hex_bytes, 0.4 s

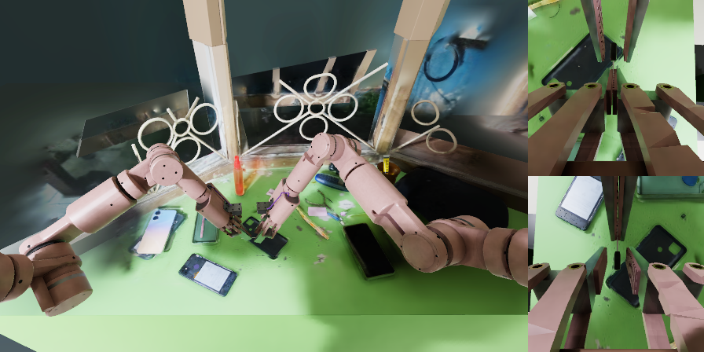R -15 598 432, -42 91 -2, -5 0 100, 22. L -52 601 432, 50 86 2, 5 -1 -100, 1. Base. Camera 699, 0 66 75, 100 0 0

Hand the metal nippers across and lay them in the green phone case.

79A8566D07C37FE861B497E67E57E885780776AFFF800800800
